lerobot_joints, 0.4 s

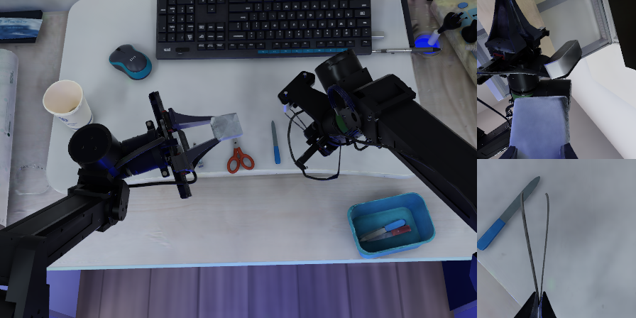R joints 27 108 89 -46 -7 -17, 396 -77 59, 27 29 -92, 71 -70 -1, 5. L joints -8 96 43 61 64 -164, 365 85 166, 28 -96 5, 90 28 33, 29. Camera 2 1 864, 41 7 -91, -1 -100 -8
{"right_j1.pos": 26.8, "right_j2.pos": 108.0, "right_j3.pos": 89.3, "right_j4.pos": -46.4, "right_j5.pos": -7.1, "right_j6.pos": -17.3, "right_grip.pos": 5, "left_j1.pos": -8.4, "left_j2.pos": 96.3, "left_j3.pos": 43.4, "left_j4.pos": 61.1, "left_j5.pos": 64.4, "left_j6.pos": -164.2, "left_grip.pos": 33}

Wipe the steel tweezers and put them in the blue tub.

{"right_j1.pos": 22.9, "right_j2.pos": 103.6, "right_j3.pos": 86.5, "right_j4.pos": -41.8, "right_j5.pos": -17.2, "right_j6.pos": -37.5, "right_grip.pos": 0, "left_j1.pos": -8.4, "left_j2.pos": 96.3, "left_j3.pos": 43.4, "left_j4.pos": 61.1, "left_j5.pos": 64.4, "left_j6.pos": -164.2, "left_grip.pos": 0}
